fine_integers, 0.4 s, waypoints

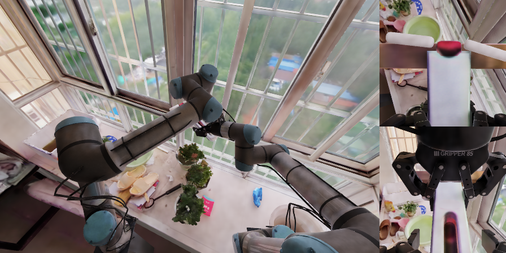R 466 -8 816, 58 65 -49, 75 -66 0, 88. L 506 37 827, 17 19 -97, 75 -66 0, 52. Camera -112 27 1431, 67 2 -74, 6 -100 3
46622,-830,81645,-21886,-9897,-12836,8759,50588,3746,82707,-27458,-12375,-3631,5192

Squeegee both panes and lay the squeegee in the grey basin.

46730,-586,81451,-21864,-9876,-12857,4760,50589,3744,82699,-27456,-12357,-3647,1132
